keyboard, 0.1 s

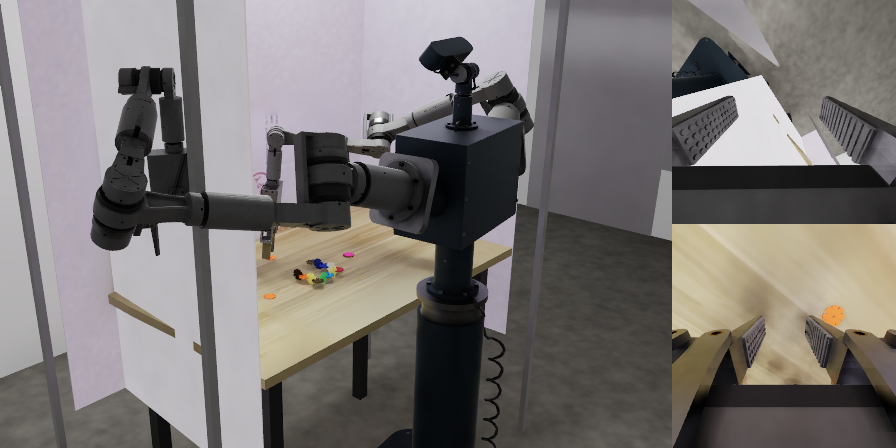R -193 787 1933, -10 100 1, 9 0 100, 44. L -294 529 1296, 0 100 1, -97 0 -22, 81. Camera 840, 0 34 94, 100 0 0

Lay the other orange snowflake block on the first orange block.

R> a1 f4 w18
